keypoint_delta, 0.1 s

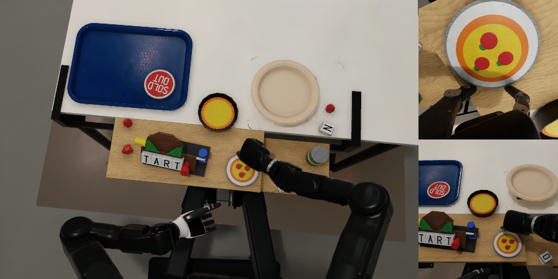R 133 1224 219, 10 96 25, -91 -1 42, 43, tips -1 95 184, 1 151 181, -8 100 123, -30 101 120, -51 110 120. L 25 1155 55, 82 -1 57, 1 100 0, 29, tips 12 109 184, 12 152 185, 14 106 127, 37 110 123, 59 116 121. Camera 1233, 0 98 22, 100 0 0

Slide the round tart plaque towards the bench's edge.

R497502481504500494496501499t500501500i500499500r500500500 L500500500500505500500494500t500501500i500499500r500500500
